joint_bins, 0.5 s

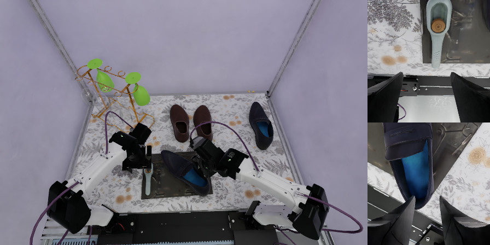R joints 50 72 60 -49 7 15, 184 -99 163, 40 29 -87, 57 -82 -1, 35. L joints -30 82 68 -69 -4 -31, 203 185 136, 15 1 -99, 4 -100 -1, 69. Camera -123 -7 973, 56 -1 -83, -2 -100 0

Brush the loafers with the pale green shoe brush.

129 127 128 128 129 128 99 128 128 128 128 128 128 193
